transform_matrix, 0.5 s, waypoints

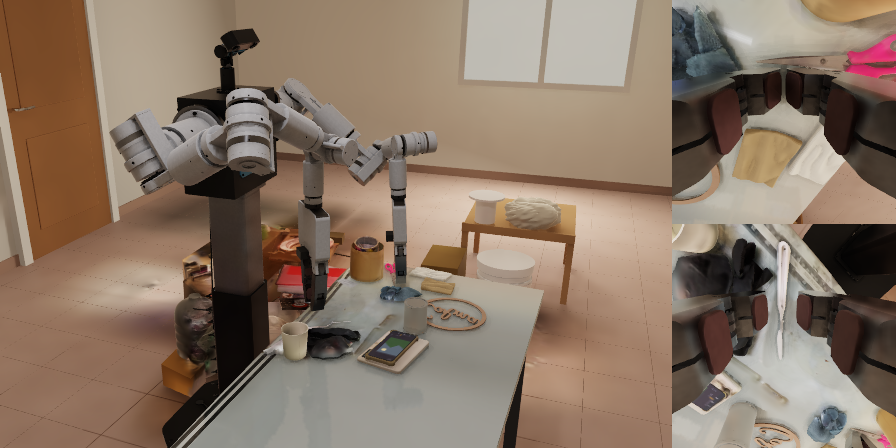R 342 -204 80, -1 0 -100, -61 79 1, 41. L 496 170 9, 6 1 -100, -26 97 -1, 20. Camera 939 -1681 895, -32 88 -34, 94 34 0
right matrix: -0.791 -0.611 -0.011 0.342 -0.611 0.791 0.001 -0.204 0.008 0.007 -1.000 0.080; gripper: 0.041
left matrix: -0.964 -0.260 0.060 0.496 -0.260 0.965 0.006 0.170 -0.059 -0.010 -0.998 0.009; gripper: 0.020

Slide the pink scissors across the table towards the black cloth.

right matrix: -0.791 -0.612 -0.011 0.342 -0.612 0.791 0.001 -0.204 0.008 0.007 -1.000 0.080
left matrix: -0.976 -0.209 0.063 0.491 -0.209 0.978 0.005 0.169 -0.062 -0.008 -0.998 0.008
